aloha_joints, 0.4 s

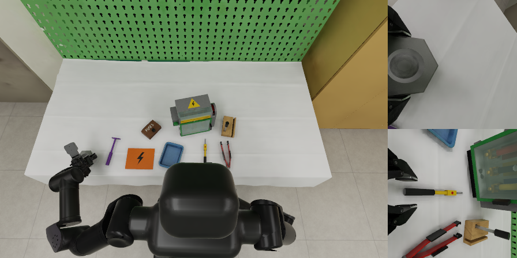R joints 4 -34 59 -122 -50 17 -69, 314 -59 56, 76 0 -65, 1 -100 0, 37. L joints 27 47 30 -93 71 51 25, 339 631 52, 48 32 -82, 55 -83 0, 87. Camera -21 12 1269, 43 0 -90, 3 -100 1
[0.466, 0.818, 0.531, -1.622, 1.246, 0.892, 0.439, 0.82, 0.064, -0.585, 1.033, -2.131, -0.870, 0.299, -1.212, 0.35]

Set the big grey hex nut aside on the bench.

[0.429, 0.813, 0.461, -1.555, 1.197, 0.836, 0.399, 1.00, 0.081, -0.579, 1.010, -2.134, -0.859, 0.316, -1.201, 0.34]
